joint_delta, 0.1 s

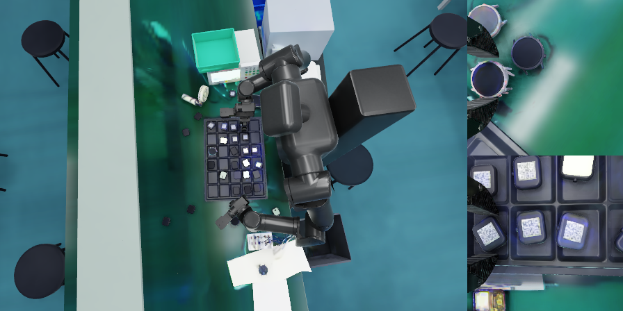R joints 33 -26 1 -120 -83 67 -62, 116 -237 27, 0 0 -100, -12 -99 0, 51. L joints 17 27 -9 -107 103 41 78, 224 234 28, 0 1 -100, 55 -84 -1, 52. Camera 266 296 1483, -4 -24 -97, -99 16 1

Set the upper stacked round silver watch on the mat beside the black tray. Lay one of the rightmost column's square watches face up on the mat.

R497501509506508496505499 L500503503498511502500488
